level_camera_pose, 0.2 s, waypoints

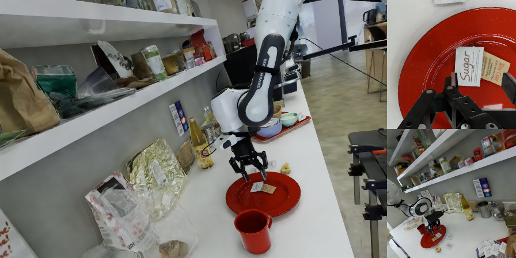R 91 471 703, 12 99 -7, 89 -14 -43, 57. Camera 525, -10 29 95, 95 31 0
R523618426512599493589486457057

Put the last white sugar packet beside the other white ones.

R522619426513599494588485455058
